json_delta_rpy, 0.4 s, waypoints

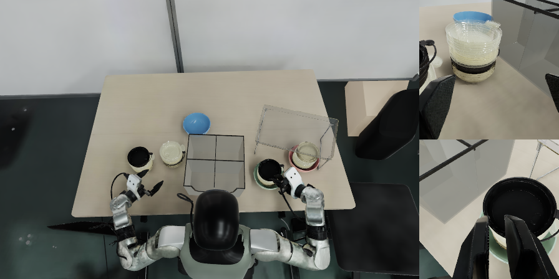R 251 -217 150, 60 62 -51, 70 -71 -3, 14. L 256 261 110, 79 -59 -18, -58 -80 11, 82. Camera -122 11 1078, 50 3 -86, 5 -100 -1

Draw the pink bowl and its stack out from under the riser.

{"right": {"position": {"x": 59.6, "y": -82.1, "z": -29.0}, "rotation": {"roll": -4.4, "pitch": -2.4, "yaw": -9.3}, "grip": 0.16}, "left": {"position": {"x": 0.0, "y": 0.0, "z": 0.1}}}
